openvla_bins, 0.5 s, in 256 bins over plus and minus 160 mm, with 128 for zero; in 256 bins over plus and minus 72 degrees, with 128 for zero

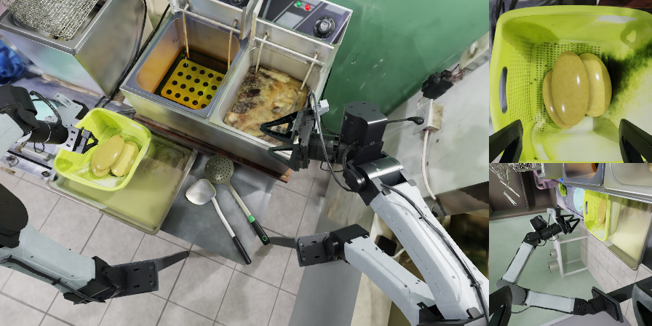R 59 -51 543, -92 -18 35, 24 44 87, 98. L -491 -79 736, 6 -2 100, 93 36 -5, 78. Camera 926, 6 -29 -96

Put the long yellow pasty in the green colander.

done
